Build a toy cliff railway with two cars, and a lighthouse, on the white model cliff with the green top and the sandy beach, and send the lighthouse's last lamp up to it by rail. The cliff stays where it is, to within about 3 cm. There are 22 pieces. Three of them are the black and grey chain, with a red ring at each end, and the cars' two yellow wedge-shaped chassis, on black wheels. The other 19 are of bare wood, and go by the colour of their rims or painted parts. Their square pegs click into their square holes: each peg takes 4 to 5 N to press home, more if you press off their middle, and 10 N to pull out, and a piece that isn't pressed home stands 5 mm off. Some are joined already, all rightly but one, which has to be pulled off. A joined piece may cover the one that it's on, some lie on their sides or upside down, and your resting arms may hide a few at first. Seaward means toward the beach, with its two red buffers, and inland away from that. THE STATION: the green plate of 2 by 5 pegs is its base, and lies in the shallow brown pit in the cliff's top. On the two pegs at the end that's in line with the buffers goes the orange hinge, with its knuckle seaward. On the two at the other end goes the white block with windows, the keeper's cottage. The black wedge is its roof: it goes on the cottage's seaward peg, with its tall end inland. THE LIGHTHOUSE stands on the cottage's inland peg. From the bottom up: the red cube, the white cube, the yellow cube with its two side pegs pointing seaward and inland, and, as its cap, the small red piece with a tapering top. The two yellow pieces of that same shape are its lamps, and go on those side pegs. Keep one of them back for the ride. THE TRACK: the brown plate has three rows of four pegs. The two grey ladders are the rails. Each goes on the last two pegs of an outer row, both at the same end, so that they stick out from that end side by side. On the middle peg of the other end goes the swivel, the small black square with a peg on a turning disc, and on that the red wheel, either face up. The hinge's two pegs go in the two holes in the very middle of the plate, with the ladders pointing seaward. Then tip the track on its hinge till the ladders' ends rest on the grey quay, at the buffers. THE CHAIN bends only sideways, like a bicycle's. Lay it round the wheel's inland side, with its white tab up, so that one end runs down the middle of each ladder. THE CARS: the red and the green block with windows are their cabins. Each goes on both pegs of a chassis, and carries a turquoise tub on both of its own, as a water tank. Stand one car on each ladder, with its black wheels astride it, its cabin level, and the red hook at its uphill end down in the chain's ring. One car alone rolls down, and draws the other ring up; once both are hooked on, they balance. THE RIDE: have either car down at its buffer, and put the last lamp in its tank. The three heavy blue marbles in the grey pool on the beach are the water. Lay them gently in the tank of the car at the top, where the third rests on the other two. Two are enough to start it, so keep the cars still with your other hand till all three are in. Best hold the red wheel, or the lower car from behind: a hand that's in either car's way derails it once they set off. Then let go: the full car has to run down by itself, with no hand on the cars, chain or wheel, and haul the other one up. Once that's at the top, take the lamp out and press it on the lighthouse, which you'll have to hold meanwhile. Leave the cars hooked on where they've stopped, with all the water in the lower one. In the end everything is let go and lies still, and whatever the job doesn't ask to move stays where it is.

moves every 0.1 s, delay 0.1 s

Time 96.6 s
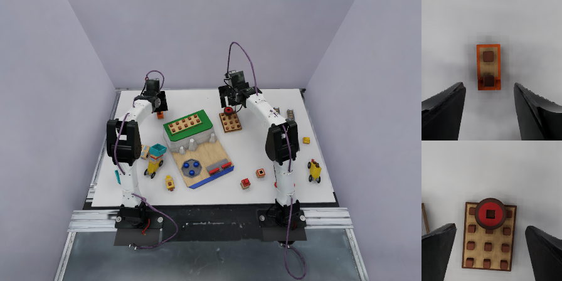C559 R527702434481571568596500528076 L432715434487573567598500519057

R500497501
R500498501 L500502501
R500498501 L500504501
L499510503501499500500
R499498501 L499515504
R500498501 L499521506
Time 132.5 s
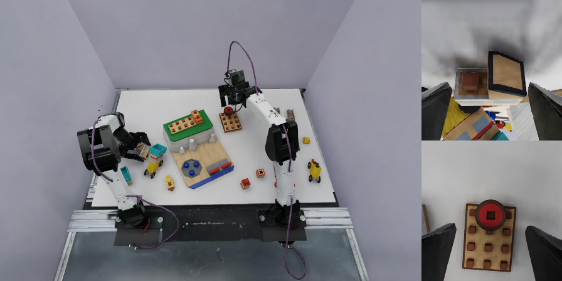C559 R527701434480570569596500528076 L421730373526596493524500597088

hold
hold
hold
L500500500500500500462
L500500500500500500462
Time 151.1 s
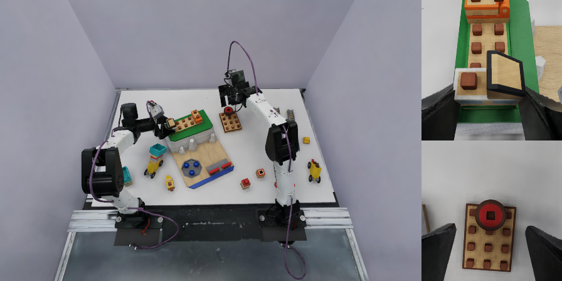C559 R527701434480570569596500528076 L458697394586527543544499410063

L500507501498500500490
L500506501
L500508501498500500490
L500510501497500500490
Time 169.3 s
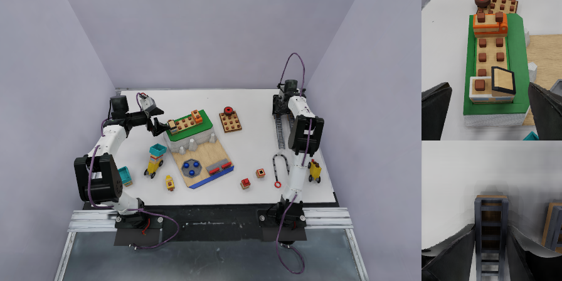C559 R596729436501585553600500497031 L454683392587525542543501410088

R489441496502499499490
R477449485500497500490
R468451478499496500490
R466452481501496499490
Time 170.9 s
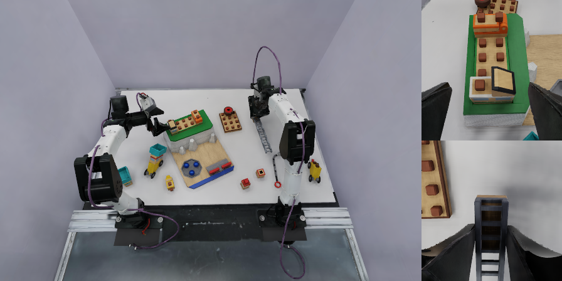C559 R560713419491589544599501517031 L454683392587525542543501410088

R470490495504500499490
R475489497504501499490
R479489498504501499490
R481491497503501499490
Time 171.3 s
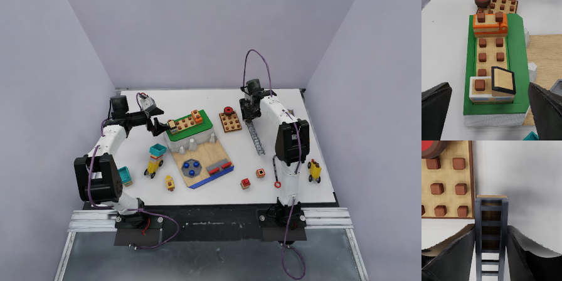C559 R549715417490589544598501521031 L454683392587525542543501410088

R482493497503501499490
R483494496
R486495497
R490494498
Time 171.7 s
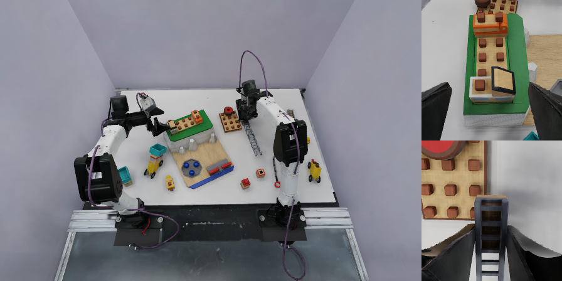C559 R545715416489589544597501523031 L454683392587525542543501410088

R490493499502502499490
R490494498
R488495497501501499490
R488496498
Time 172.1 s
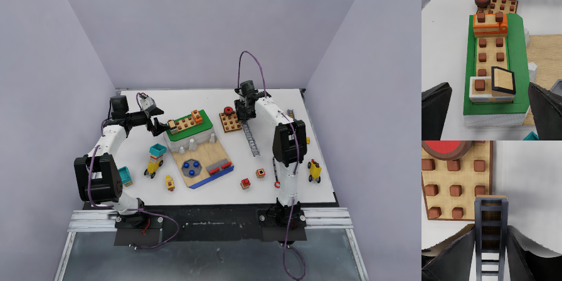C559 R544715416489589545597501523031 L454683392587525542543501410088

R490495498
R493495499
R495495500
R495495500
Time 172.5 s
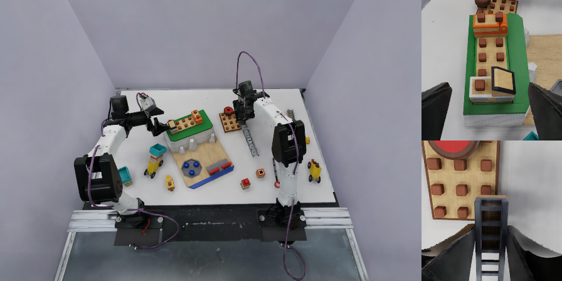C559 R542715415488589544597501523031 L454683392587525542543501410088

R495495500
R495495500
R495495500
R496496500
R497496500
R499496501
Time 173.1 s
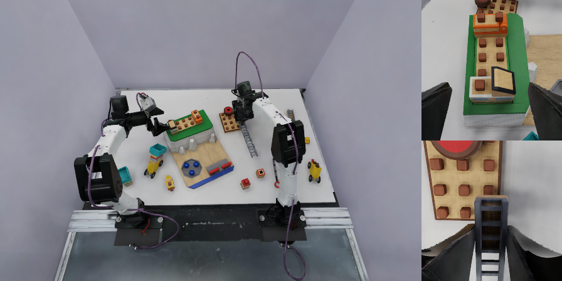C559 R541715415489589545597500523031 L454683392587525542543501410088

R501496501
R501496501
R500496501
R500496501
R500496501
R500496501
R500496501
R500496501
R500496501
R500496501
R500496501
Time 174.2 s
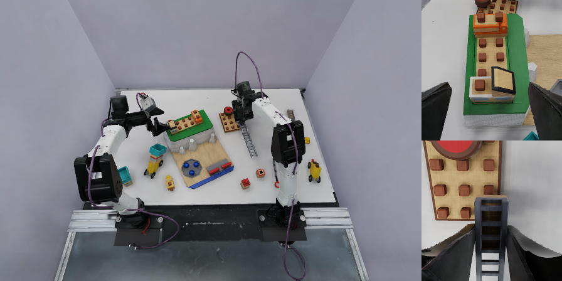C559 R541715415490589545598500522031 L454683392587525542543501410088

R500497501
hold
hold
hold
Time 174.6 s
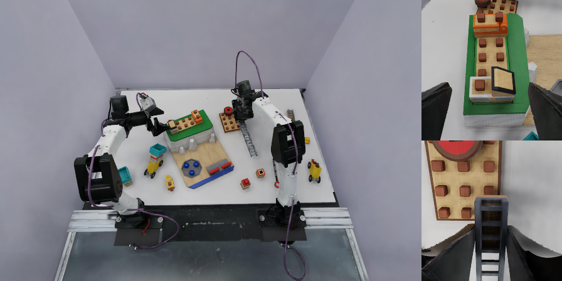C559 R540714415490589545598500522031 L454683392587525542543501410088

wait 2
R500502501
R499504501
R498509503501499500490
R498512504
R497513505502499500490
R497517504
R497520503
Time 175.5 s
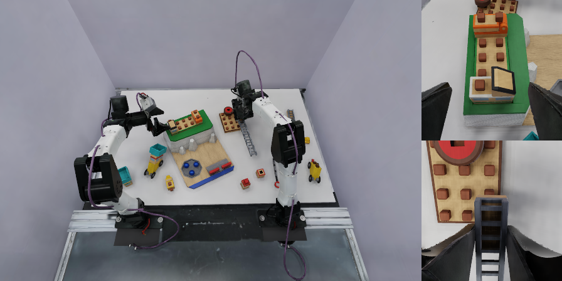C559 R540714416490588547598500522031 L454683392587525542543501410088

R498524501500499499490
R499526500
R500526499
R499523500
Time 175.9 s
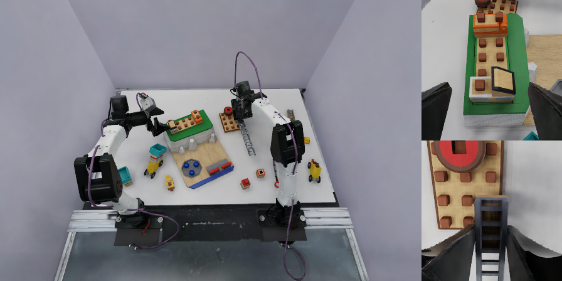C559 R539716418489587549598500522031 L454683392587525542543501410088

R499521499
R500519497
R500518497
R501517496
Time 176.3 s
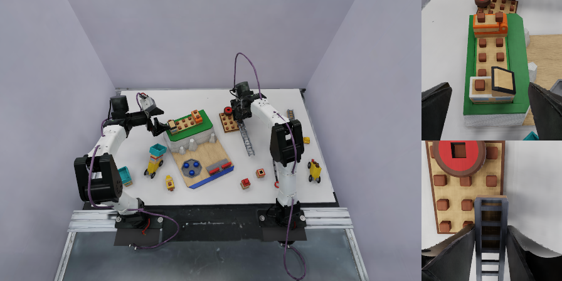C559 R539717419489586549598500522031 L454683392587525542543501410088

R501517496
R501517496
R501517496
R501517496
R501517496
R501516496
R500511497
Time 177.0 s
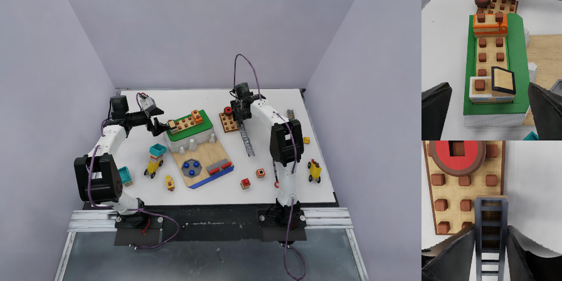C559 R539719418490587549598499522031 L454683392587525542543501410088

R500504499
hold
R500498501
hold
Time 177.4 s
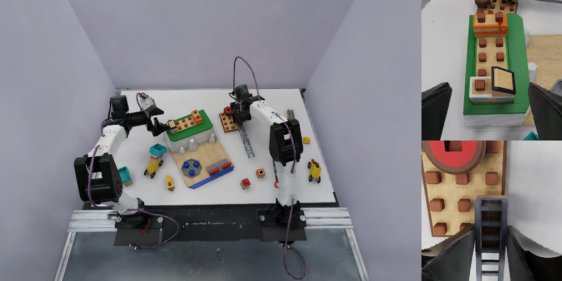C559 R539721418490587547598499522031 L454683392587525542543501410088

hold
R500499500
R500500500
R500503500
R500506499499500500490
R501508498498500499490
R501509499
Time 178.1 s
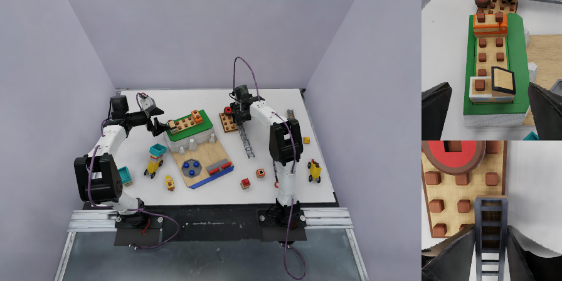C559 R539722418490587548598499522031 L454683392587525542543501410088

R501509499498500499490
R500507499
R500506499498500499490
R501505499
